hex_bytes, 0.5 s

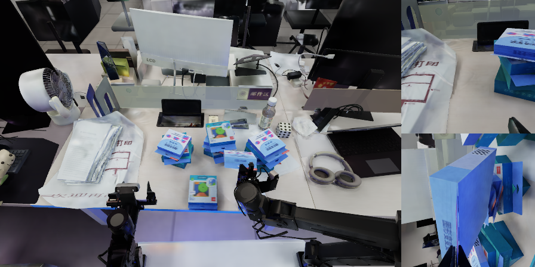R 134 644 369, -8 28 96, -4 96 -29, 2. L -255 716 340, -6 15 99, 100 7 5, 88. Camera 858, -1 77 63, 100 2 0

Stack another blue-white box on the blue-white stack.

9399C46AC7C77A17DAFFF800800800800800800000
